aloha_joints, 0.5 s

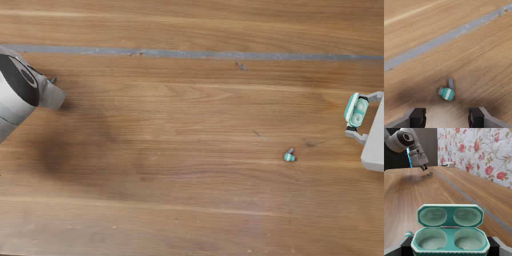R joints -45 31 22 -124 70 123 -102, 540 -322 113, 38 81 -45, 91 -43 0, 61. L joints 13 39 -6 -112 -35 164 117, 643 339 52, 29 -18 -94, -52 -85 0, 42. Camera 154 1 1008, 37 0 -93, 0 -100 0
[0.222, 0.686, -0.102, -1.954, -0.607, 2.861, 2.051, 0.53, -0.779, 0.539, 0.387, -2.170, 1.230, 2.153, -1.789, 0.78]

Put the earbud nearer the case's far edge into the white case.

[0.220, 0.746, -0.108, -1.903, -0.601, 2.866, 2.064, 0.54, -0.779, 0.543, 0.388, -2.169, 1.230, 2.153, -1.790, 0.71]
